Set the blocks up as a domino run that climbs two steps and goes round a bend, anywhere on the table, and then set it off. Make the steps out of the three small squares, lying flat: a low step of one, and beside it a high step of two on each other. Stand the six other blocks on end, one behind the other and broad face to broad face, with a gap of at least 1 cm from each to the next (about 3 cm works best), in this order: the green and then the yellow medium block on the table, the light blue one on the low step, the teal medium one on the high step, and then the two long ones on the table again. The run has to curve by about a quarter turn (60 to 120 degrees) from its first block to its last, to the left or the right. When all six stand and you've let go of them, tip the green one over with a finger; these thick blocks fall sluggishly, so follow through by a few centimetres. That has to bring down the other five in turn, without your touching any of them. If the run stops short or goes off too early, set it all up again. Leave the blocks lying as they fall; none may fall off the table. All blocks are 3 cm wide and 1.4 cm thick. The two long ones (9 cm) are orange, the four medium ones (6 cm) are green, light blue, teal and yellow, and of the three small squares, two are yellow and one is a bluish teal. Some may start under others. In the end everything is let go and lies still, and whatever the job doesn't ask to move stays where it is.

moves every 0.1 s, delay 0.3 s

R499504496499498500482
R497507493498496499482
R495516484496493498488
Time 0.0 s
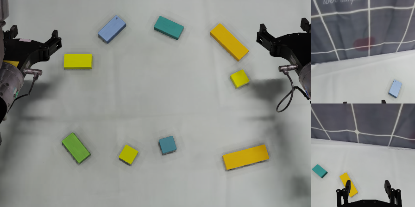C576 R551679333486557581599502515071e576672207 L436683331508560579599503488071e416672207

R492523477494490498500
R489533467492487497500e536480482
R488539461492486496500e539475481
R489540463493487495500
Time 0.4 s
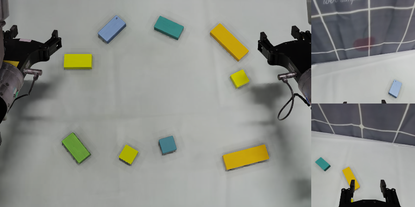C576 R549683329481560577597502523054e581669205 L436683331508560579599503488071e416672207

R489536467494489496500
R493529479495493497500
R495522488497496498500
R498511495
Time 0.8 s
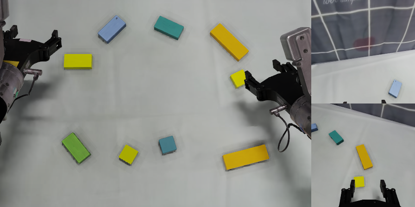C576 R544697315470568567592500540053e593662198 L436683331508560579599503488071e416672207

R499505497
R500502499
hold
hold
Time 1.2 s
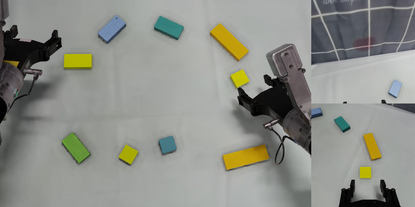C576 R542704311468571563589500545053e595660197 L436683331508560579599503488071e416672207

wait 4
R497505504498500499500 L502500499499503500482
R495509508497500498500 L503501497498506500482
R491513516497500498500 L505502493497513501489
R488518520496500498500 L508505490496518501500
R489517519497501499500 L510508484495523503500
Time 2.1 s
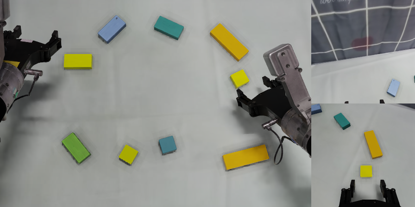C576 R542706311469573561589500545053e595660199 L437683331511561578599502485060e414671207

R491514516498501500500 L514510479494527504500e437453506
R494512510e499502514 L516512475493529505500e440447512
R496509507e502499510 L516513474494530506500
R499504504500499499460 L518512474495530506500
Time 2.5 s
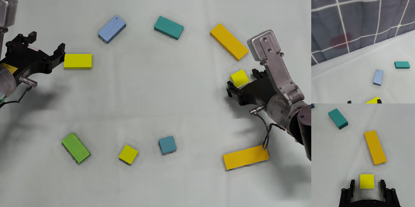C576 R538713318471576558589500545053e591665208 L443685325533565568590501456053e397661209

R500500501500500499460 L517513474495530507500
R500500500500500500461 L518512474496529507500
R500500500500500500472 L518510474497529506500
R500500500500500500472 L520509473498530505500
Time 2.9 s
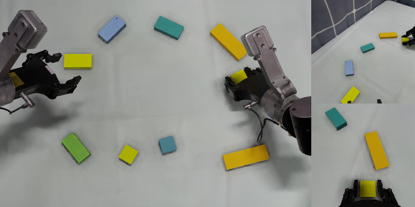C576 R537716320471577557589500545035e591665211 L452690313554573542561501421053e380643216

R500500500500500500472 L520509474498529506500
R499493499 L522509474499529506500
R499487499 L523508474500530505500
R492483499501492500490e518488513 L522509474500530504500
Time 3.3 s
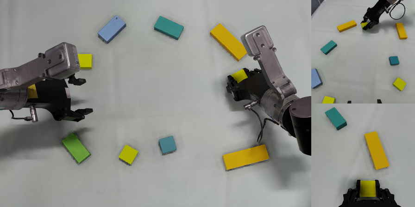C576 R537716320471577557589500545030e591665212 L460694301559580513521501402053e377638226

R486484499501485500490e527481523 L522509475501530504500
R480488500501477499490 L519508478501525504500e509495530
R473492499500473499490 L517507482501521503500e507491528
R471494500501471498490 L509508488501514503500
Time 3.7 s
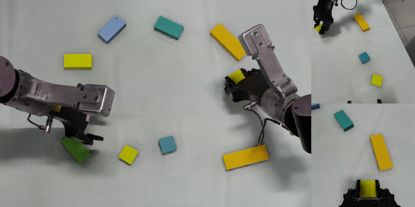C576 R534712319466577554586501552030e595662215 L468699289552584487476500403053e382640236

R466494500501469499490 L508508492501508502500
R465494499501470499490 L504505496500503501500
R464494500502472500490 L502501498e496487508
R467496499502476501490 Le494482508
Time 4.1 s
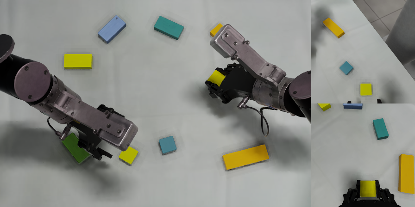C576 R521710317447577536558502582029e603654229 L474702282544587476452500412053e385639245

R472499498501480501490 L496501502
R483507499501489500490 L498500501
R492513501501497500490
R497509500 Le497490505
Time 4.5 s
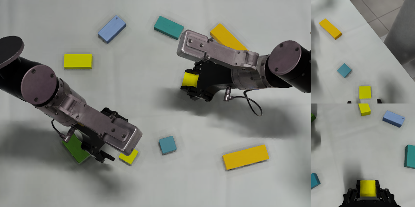C576 R507709315437577514522501598029e600650244 L475703281543587475451500413053e384636247

R498503499 Le497490505
L498500501
hold
hold
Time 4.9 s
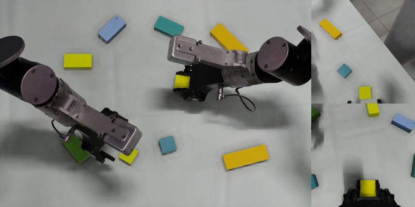C576 R504712315437577510516500599030e597650248 L475703281543587475451500413053e384634248

hold
hold
hold
hold
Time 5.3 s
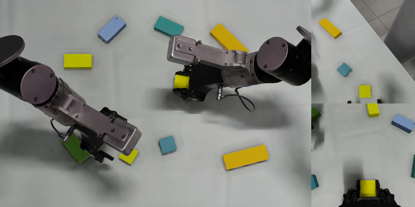C576 R504712315437577510516500599030e597650248 L474703281543587475451500413053e384633248

hold
R500505500 L503506498
R500509500 L506511496
R501510499 L509518492
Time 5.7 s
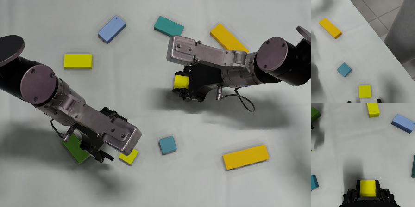C576 R504712315437577510516500599030e597650248 L474703281543587475451500413053e384633249

R500508499 L511522490e505503505
R500506500 L510521490e505502506
R500504500 L507518493
R501502500499500500520 L506513496
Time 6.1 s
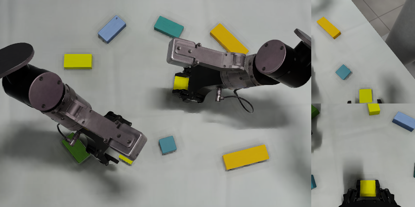C576 R504715315437577511516499599030e596651248 L477708279543587476451500413053e385635249

R501501499499500500520 L504510496
R500500499500500500517 L502506499500501500460
L501503499500501500460
L501501499500500500460
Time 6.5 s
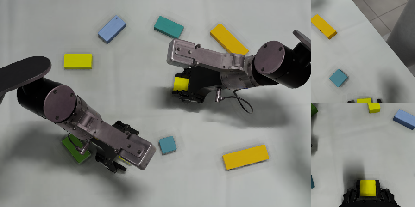C576 R504716315437577510516500599038e596651248 L480714277543587475451500413053e387636250

L501500499500500500472
L500500500500500500472
L500500500500500500472
R502495500
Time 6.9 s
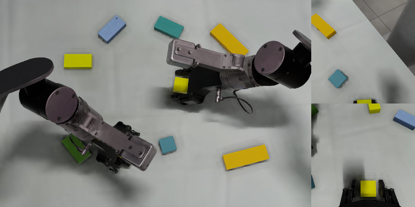C576 R504716315437577510516500599048e596651247 L480715276543587475450500413029e387637251

R504489499
R507481494500497500500
R509475490500494500500 Le499494505
R509478478501489500500 L499494500e497490504
R507482467501484500500 L497488502
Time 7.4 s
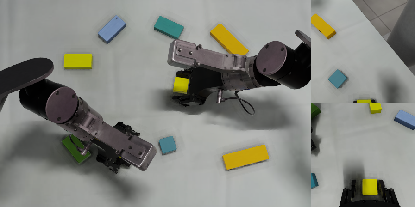C576 R505714313437577509515501599048e598650247 L480715276543587475450500413029e387637251

R505489460501481500500 L495481510498497496490
R503491459501480500500 L492478517497494493490
R501494464500483500500 L493484534497489491490
R500495471500486500500 L499490546496487489490
